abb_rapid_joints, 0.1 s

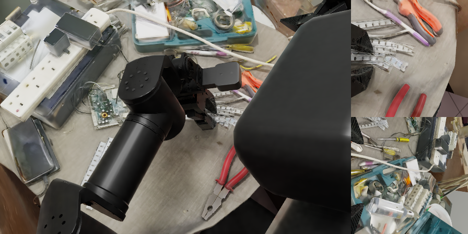R joints 34 -9 -60 -139 -5 43 73, 271 -451 181, 77 29 -57, 37 -93 3, 95. L joints -55 2 -84 -83 -13 18 -75, 264 -203 19, -33 -30 -90, -55 83 -8, 26. Camera 114 161 821, 25 -35 -90, -81 -59 0
T_ROB_R: MoveAbsJ [34.0,-9.1,-60.0,-139.2,-5.2,42.7,73.0], vmax, fine, tool0;
T_ROB_R: g_MoveTo 94.6;
T_ROB_L: MoveAbsJ [-54.7,2.0,-84.3,-83.2,-12.5,18.4,-74.5], vmax, fine, tool0;
T_ROB_L: g_MoveTo 26.1;

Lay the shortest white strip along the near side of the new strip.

T_ROB_L: g_MoveTo 22.0;
